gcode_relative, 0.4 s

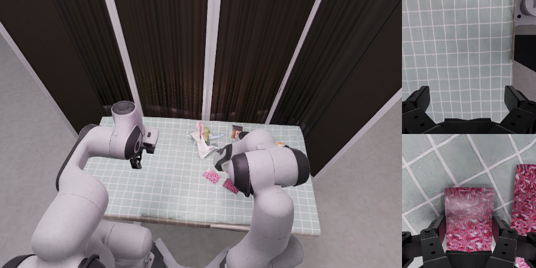R 462 -191 17, -1 0 -100, -89 45 1, 52. L 331 238 315, 2 0 -100, -100 3 -2, 85. Camera -143 -30 1227, 56 3 -83, 10 -99 3

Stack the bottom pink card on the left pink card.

T1 G91 G1 X-16.9 Y54.2 Z5.0 A0.1 B0.0 C-1.2 S42.0
